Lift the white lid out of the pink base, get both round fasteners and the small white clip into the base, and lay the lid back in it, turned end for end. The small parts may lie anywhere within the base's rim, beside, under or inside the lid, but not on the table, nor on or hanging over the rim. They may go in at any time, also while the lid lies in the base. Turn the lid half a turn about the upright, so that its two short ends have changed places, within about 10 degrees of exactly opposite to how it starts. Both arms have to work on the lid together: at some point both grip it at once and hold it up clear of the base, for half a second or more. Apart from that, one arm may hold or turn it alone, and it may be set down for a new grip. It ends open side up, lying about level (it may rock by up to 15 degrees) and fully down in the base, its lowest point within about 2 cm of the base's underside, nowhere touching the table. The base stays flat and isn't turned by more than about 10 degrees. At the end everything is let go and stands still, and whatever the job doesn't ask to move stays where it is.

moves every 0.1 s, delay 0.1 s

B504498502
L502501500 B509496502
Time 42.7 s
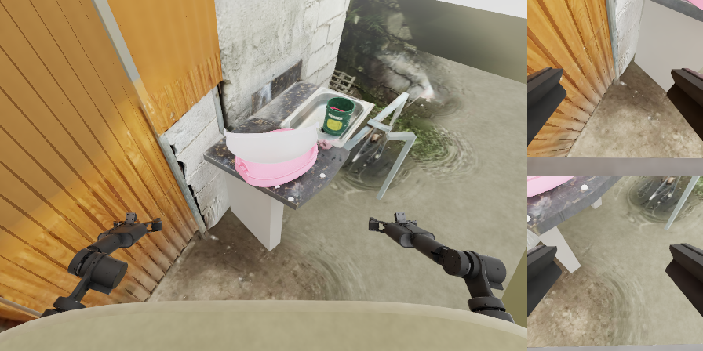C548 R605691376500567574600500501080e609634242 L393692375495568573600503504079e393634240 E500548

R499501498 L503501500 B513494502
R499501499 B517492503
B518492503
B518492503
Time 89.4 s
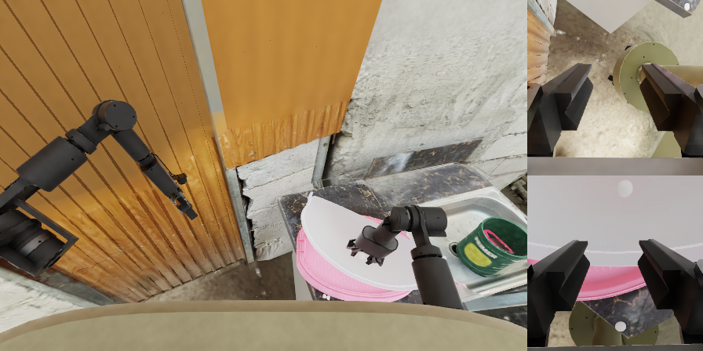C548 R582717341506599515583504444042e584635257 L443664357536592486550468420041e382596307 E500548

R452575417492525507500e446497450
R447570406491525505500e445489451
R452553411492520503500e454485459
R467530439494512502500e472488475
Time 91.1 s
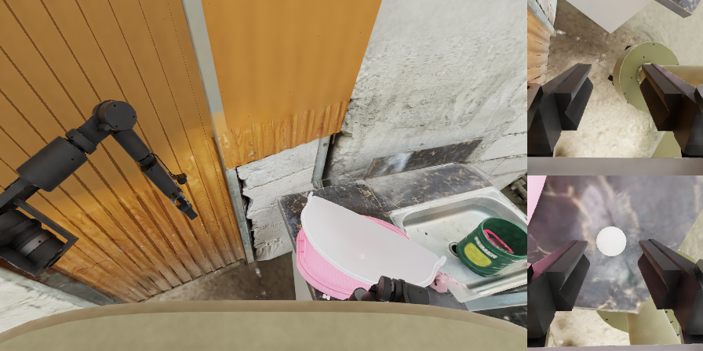C548 R576750300500600499538500407042e567633237 L445663356536592486550468420041e384594305 E500548

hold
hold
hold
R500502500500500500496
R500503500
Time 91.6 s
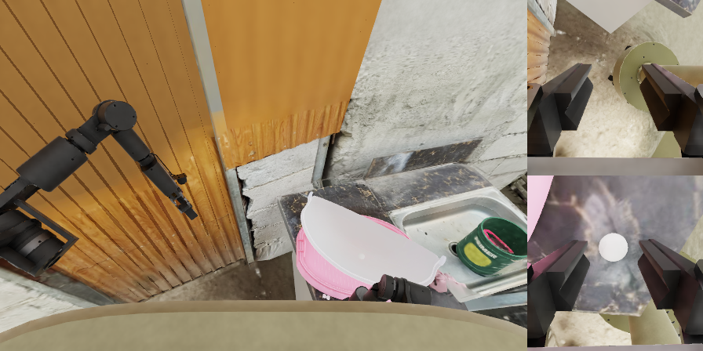C548 R574751301500600499537500407042e566635238 L443664357536592486550468420041e382596307 E500548

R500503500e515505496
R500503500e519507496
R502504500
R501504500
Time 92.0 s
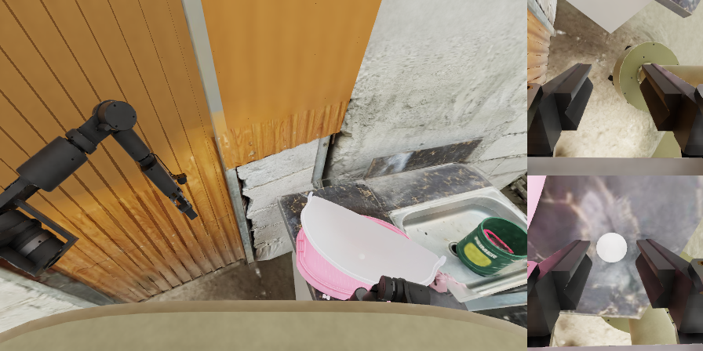C548 R574752300499600499537499407038e570636237 L443664357536592486550468420041e382596307 E500548

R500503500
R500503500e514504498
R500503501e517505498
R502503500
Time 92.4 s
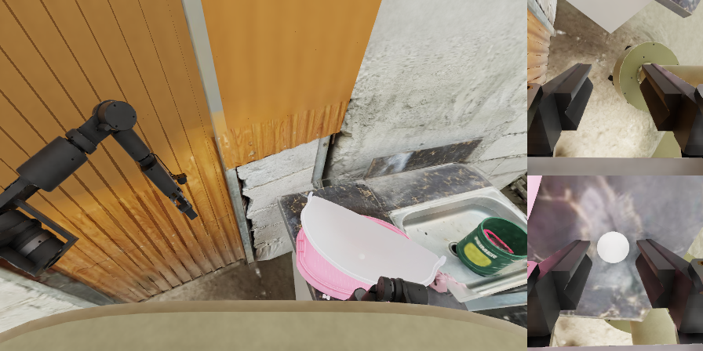C548 R574754300499600499537500407038e573637237 L443664357536592486550468420041e382596307 E500548

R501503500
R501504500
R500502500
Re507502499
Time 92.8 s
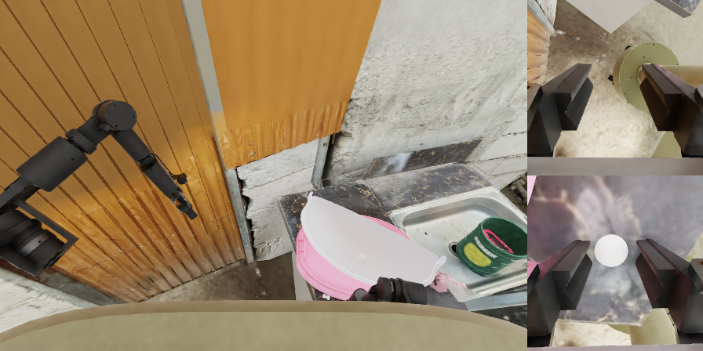C548 R574755300499600499537499407038e575637238 L443664357536592486550468419041e382596307 E500548

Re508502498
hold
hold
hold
